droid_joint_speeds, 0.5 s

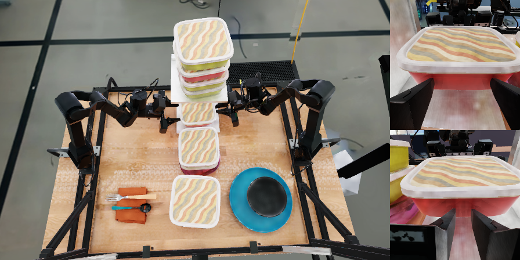R joints -47 113 36 52 -49 -17, 208 -97 85, -7 96 -28, 100 6 -5, 17. L joints 39 112 34 58 32 10, 196 69 93, 8 -96 -28, -100 -8 1, 65. Camera -256 16 968, 38 -2 -92, -4 -100 0

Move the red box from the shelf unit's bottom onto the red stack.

[0.08, -0.72, 0.16, -0.87, 0.09, 0.05, 0.79, -0.06, -0.70, 0.18, -0.87, -0.04, -0.02, 0.18]
